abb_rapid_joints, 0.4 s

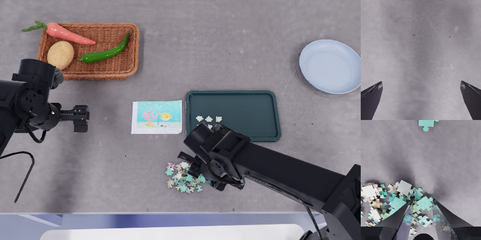R joints 45 94 55 -42 -3 73, 206 -82 19, 4 14 -99, -46 -87 -15, 22. L joints -7 86 73 -62 -2 -7, 312 264 139, 24 0 -97, -1 -100 0, 87. Camera -4 -3 848, 41 -2 -91, -3 -100 1
T_ROB_R: MoveAbsJ [44.7,94.4,54.9,-41.8,-3.1,72.6], vmax, fine, tool0;
T_ROB_R: g_MoveTo 21.9;
T_ROB_L: MoveAbsJ [-6.9,86.2,72.9,-62.3,-2.4,-7.4], vmax, fine, tool0;
T_ROB_L: g_MoveTo 86.9;

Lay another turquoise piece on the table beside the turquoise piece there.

T_ROB_R: MoveAbsJ [44.7,94.7,54.6,-41.6,-3.0,72.6], vmax, fine, tool0;
T_ROB_R: g_MoveTo 21.7;
T_ROB_L: g_MoveTo 87.8;
